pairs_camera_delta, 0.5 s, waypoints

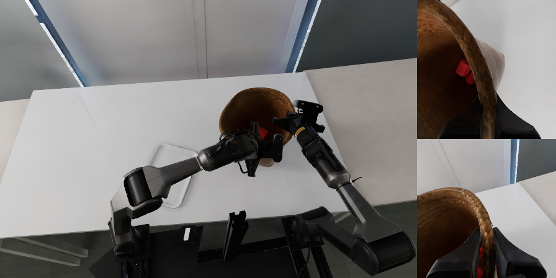R 283 -80 856, -1 -50 86, 98 16 10, 17. L 165 39 838, 39 9 92, -9 99 -6, 11. Camera 972, -2 -53 -85

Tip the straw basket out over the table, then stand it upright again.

R: position x=+8 y=-57 z=-46 rotation rx=+8.6 ry=+15.9 rz=-16.3 grip=-17 | L: position x=+42 y=-34 z=-3 rotation rx=+6.0 ry=+14.7 rz=-14.9 grip=-11
